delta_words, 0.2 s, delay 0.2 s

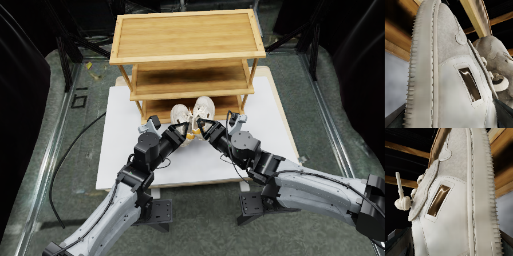R 27 638 367, -63 19 75, 39 92 9, 65. L -55 669 370, 51 30 80, 49 -87 1, 62. Camera 842, -2 87 49, 100 2 0

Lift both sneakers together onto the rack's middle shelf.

R right 6 up 67 away 11 tipnear 5 tipright 8 close 40 L left 2 up 100 away 14 tipnear 2 tipleft 1 close 40
